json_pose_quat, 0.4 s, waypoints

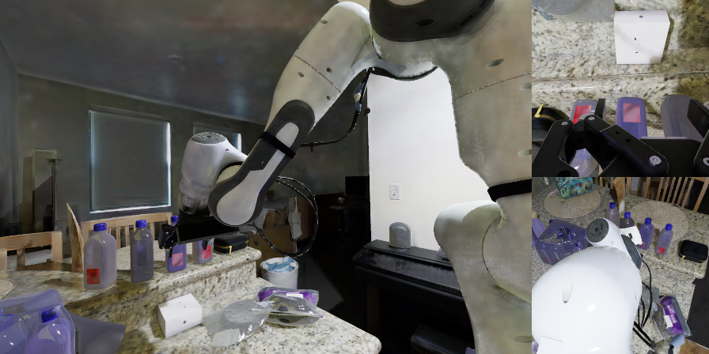R 622 142 220, 54 -10 -83, 16 99 -2, 88. Camera 41 400 417, 72 -70 1, -70 -72 -2
{"arm": {"position": [0.622, 0.142, 0.220], "rotation": [0.286, 0.075, 0.955, -0.032], "gripper": 0.088}}

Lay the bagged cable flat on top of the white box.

{"arm": {"position": [0.544, 0.078, 0.170], "rotation": [0.089, 0.046, 0.995, -0.004]}}
